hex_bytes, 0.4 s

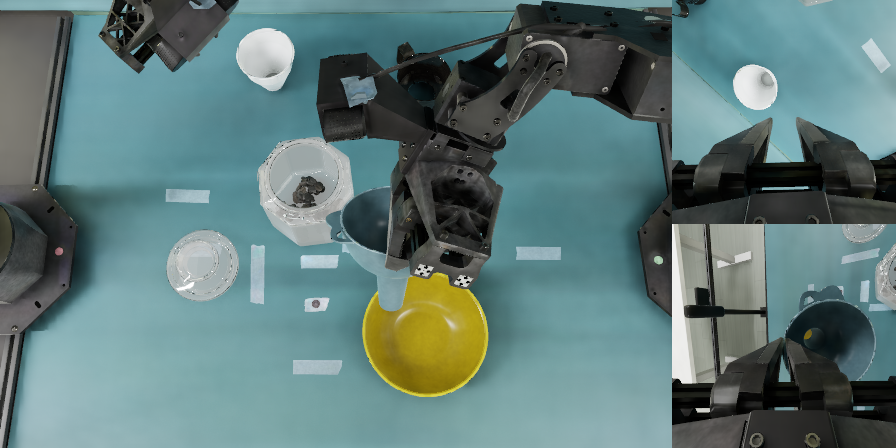R 30 490 110, -39 80 -46, 0 50 86, 2. L -186 605 403, 23 97 5, -70 20 -68, 25. Camera 779, -4 96 28, 100 4 0

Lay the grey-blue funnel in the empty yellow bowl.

61E7F09639CB8048ADFFF800800800800800800964
